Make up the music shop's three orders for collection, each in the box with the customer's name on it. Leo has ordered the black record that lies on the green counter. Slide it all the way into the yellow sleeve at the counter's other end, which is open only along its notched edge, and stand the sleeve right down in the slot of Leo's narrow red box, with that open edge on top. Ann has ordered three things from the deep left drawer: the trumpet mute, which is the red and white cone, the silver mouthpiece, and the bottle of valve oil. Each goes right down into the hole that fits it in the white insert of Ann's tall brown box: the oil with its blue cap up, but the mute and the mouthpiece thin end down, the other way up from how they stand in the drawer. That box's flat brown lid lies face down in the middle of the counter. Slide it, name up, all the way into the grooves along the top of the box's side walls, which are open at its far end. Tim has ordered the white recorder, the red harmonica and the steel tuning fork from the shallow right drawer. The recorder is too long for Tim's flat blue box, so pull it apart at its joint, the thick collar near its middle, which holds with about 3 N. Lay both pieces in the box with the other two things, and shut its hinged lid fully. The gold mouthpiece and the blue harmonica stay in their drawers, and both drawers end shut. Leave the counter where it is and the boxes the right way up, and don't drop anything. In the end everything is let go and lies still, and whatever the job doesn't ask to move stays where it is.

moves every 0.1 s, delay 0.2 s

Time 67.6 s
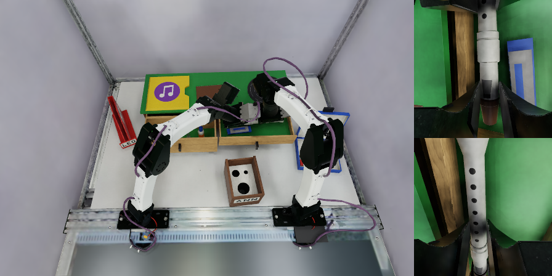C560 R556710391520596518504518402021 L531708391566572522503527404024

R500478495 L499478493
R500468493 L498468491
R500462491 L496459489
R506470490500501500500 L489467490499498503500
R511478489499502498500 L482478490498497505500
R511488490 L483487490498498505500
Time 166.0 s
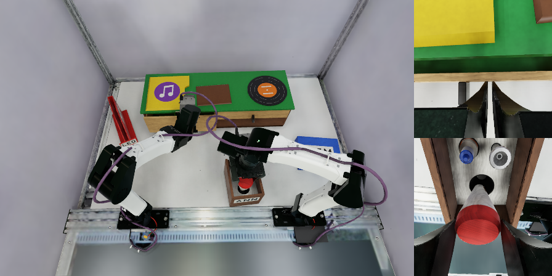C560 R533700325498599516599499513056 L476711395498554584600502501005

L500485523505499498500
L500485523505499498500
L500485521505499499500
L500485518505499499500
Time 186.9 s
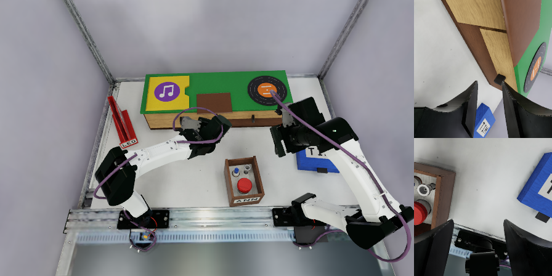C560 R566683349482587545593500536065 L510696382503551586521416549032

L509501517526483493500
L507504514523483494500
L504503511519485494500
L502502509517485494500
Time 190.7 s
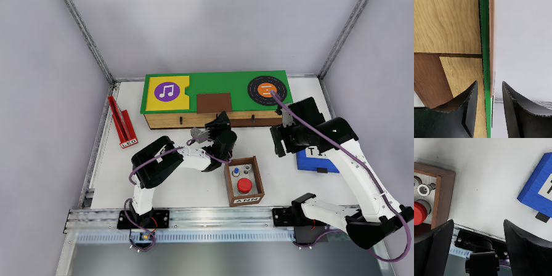C560 R566683349482587545593500536065 L512698397479508597500400509032

L503493507
L503493507
L503493507
L503493506
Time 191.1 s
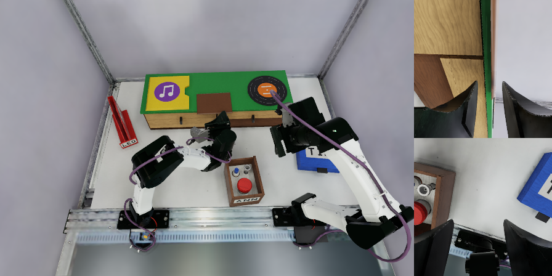C560 R566683349482587545593500536065 L513698397479508597500400509032

L503493505
L502495502
L501498501
hold
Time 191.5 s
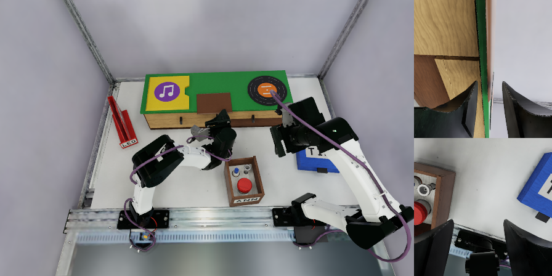C560 R566683349482587545593500536065 L513696399479508598499400508032

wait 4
L499500503
L498501506
L498502507500499500500
L499502504
hold
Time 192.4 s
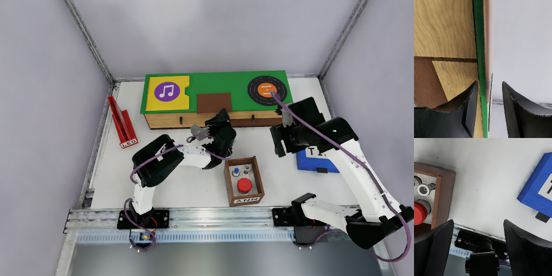C560 R566683349482587545593500536065 L512696400478508597499400507032

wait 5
L502499498
L504499497500501500500
L504499497
L504499498
L503499498500501500469
L503500498500501500469
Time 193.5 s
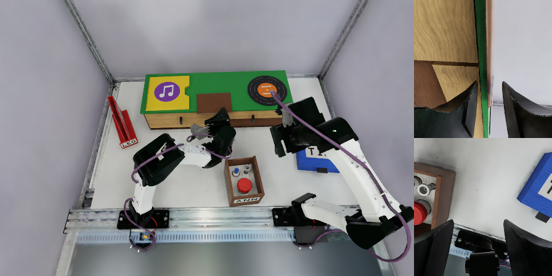C560 R566683349482587545593500536065 L512697401478508597499400508031

L503500497500501500480
L502502498
L502502498
L501502498
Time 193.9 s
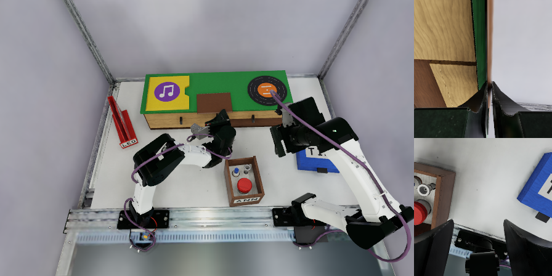C560 R566683349482587545593500536065 L513696401478507597498400507005

L501502498
L501502498
L501502498
L501502498
L501502498
L500503499
L500503499
L500503499
L500503499
L500503499
L500503499
L499503499
L499503500
L499503500
L499503500
L499503500
L500502500
hold
hold
L500502500
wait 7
L501492497497502505496
L502481495495503509496
L504468492495507513496
L506457490496511516496
L506458490498514519496
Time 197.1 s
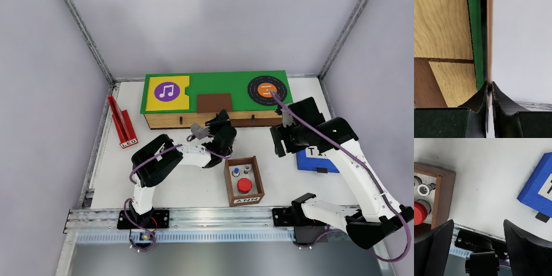C560 R566683349482587545593500536065 L513694399480510597502401510005

L505462490499516520497
L503465491501517520497
L501467491502517520497
L498469491504517521497
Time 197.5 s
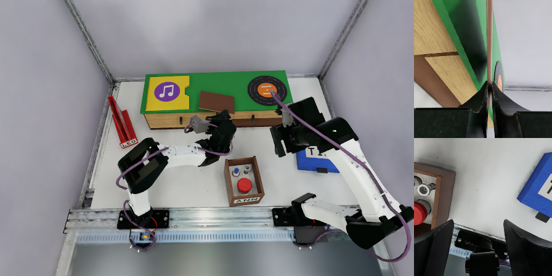C560 R566683349482587545593500536065 L516689396493515599525404516005

L497469492505517521497
L496470492506517521497
L495471493507517521497
L495472493509517521497
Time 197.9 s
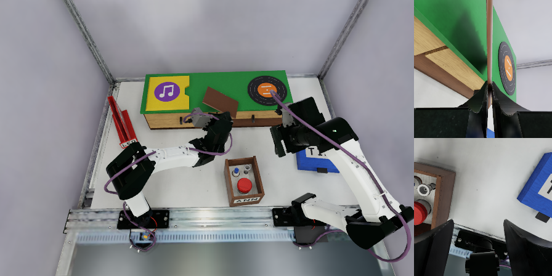C560 R566683349482587545593500536065 L517686391508517598547412511005

L495473493510517521497
L495473492511517521497
L496473492512517521497
L495475491513517520497
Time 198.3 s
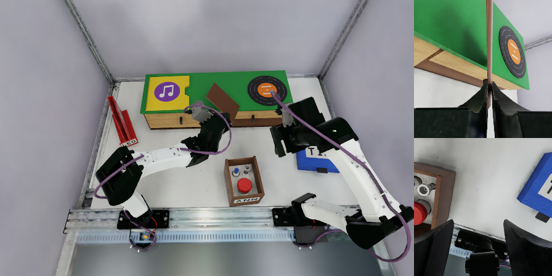C560 R566683349482587545593500536065 L517684387522518596565424499005

L495476491514517520497
L495477491515518519497
L496470493518517517497
L496462494520517514497
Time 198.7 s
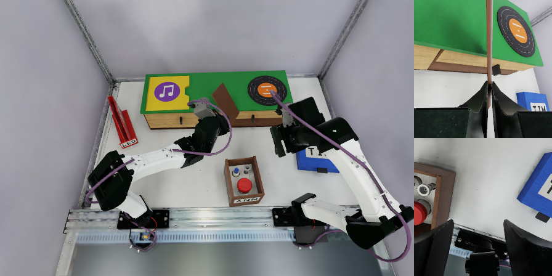C560 R566683349482587545593500536065 L517686382535522591580442483005

L496459494522517512497
L496460495524517511497
L496463496525517510497
L497465498526517509497
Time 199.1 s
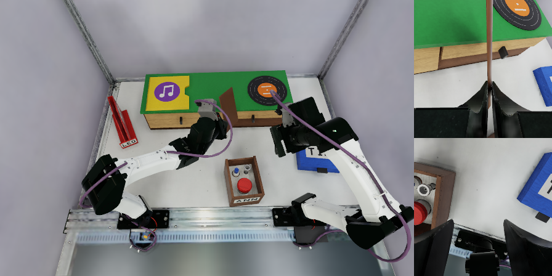C560 R566683349482587545593500536065 L516686378548524584584461463005

L499464499527517508497
L500462501529518506497
L501459502531518504497
L501457504533518503497
